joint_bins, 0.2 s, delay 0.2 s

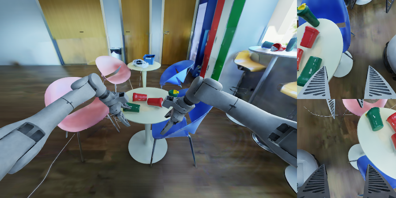R joints -2 -40 -50 -107 -3 -64 66, 577 -71 131, 24 38 -89, 95 -29 14, 119. L joints 4 40 39 -82 14 22 -75, 652 157 130, 27 -42 -87, -96 -5 -27, 119. Base. Camera 48 25 662, 84 0 -54, 0 -100 0

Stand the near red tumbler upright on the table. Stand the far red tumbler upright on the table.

128 128 128 128 128 128 128 253 128 128 128 128 128 128 128 252 136 128 128
